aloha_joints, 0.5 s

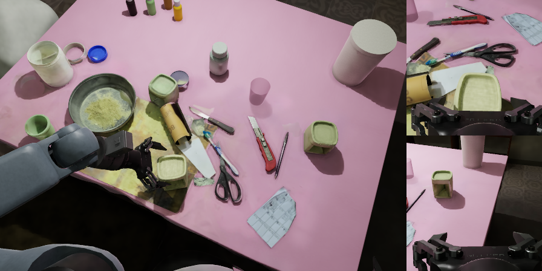R joints -117 70 70 137 25 -30 -30, 305 -327 176, 79 22 -58, 28 -96 2, 103. L joints 127 -19 -68 -120 -36 20 35, 307 279 98, 34 -51 -79, -83 -56 0, 103. Camera 91 72 971, 36 17 -92, 41 -91 0
[2.220, -0.332, -1.179, -2.099, -0.637, 0.352, 0.619, 1.00, -2.043, 1.218, 1.225, 2.385, 0.442, -0.520, -0.529, 1.00]

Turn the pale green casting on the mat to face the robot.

[2.186, -0.263, -1.080, -2.077, -0.679, 0.327, 0.533, 0.51, -2.043, 1.218, 1.225, 2.385, 0.442, -0.520, -0.529, 1.00]
